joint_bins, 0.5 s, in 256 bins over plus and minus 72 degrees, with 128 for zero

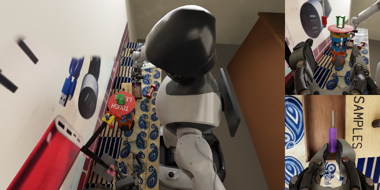R joints -13 -7 -17 -75 -104 -39 -50, 305 -435 55, 8 59 -80, 97 13 19, 14. L joints -4 21 31 -119 56 -44 59, 256 254 374, 37 -92 16, -93 -37 0, 68. Camera 168 380 1055, 5 -57 -82, -100 -9 0

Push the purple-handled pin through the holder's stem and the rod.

129 129 129 127 127 127 127 0 128 128 128 128 128 128 128 144
